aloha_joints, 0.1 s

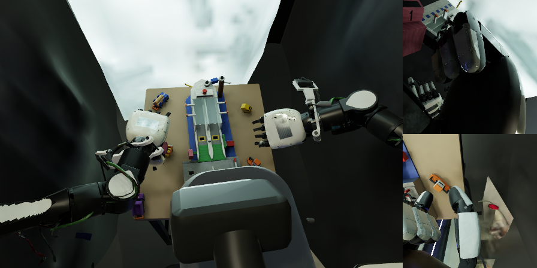R joints -16 -40 60 -106 62 -8, 367 -182 125, -25 0 -97, 5 -100 -1, 27, tips 43 100 66, 46 47 72, 22 75 5, 35 74 -9, 46 75 -28. L joints 22 -38 15 98 56 -37, 344 135 153, 10 -54 -83, 97 -13 20, 26, tips 39 -99 72, 39 -47 74, 22 -73 14, 35 -74 -2, 50 -73 -16. Camera 22 43 765, 51 -3 -86, -4 -100 1
[0.391, -0.671, 0.253, 1.715, 0.985, -0.651, 0.27, 0.039, -0.099, 0.072, 0.039, -0.047, 0.074, 0.022, -0.073, 0.014, 0.035, -0.074, -0.002, 0.050, -0.073, -0.016, -0.276, -0.697, 1.049, -1.856, 1.078, -0.146, 0.28, 0.043, 0.100, 0.066, 0.046, 0.047, 0.072, 0.022, 0.075, 0.005, 0.035, 0.074, -0.009, 0.046, 0.075, -0.028]

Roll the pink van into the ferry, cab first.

[0.288, -0.553, 0.225, 1.737, 0.751, -0.595, 0.00, 0.039, -0.099, 0.072, 0.039, -0.047, 0.074, 0.022, -0.073, 0.014, 0.035, -0.074, -0.002, 0.050, -0.073, -0.016, -0.276, -0.697, 1.049, -1.856, 1.078, -0.146, 0.33, 0.043, 0.099, 0.066, 0.046, 0.047, 0.072, 0.022, 0.075, 0.005, 0.035, 0.074, -0.009, 0.046, 0.075, -0.028]
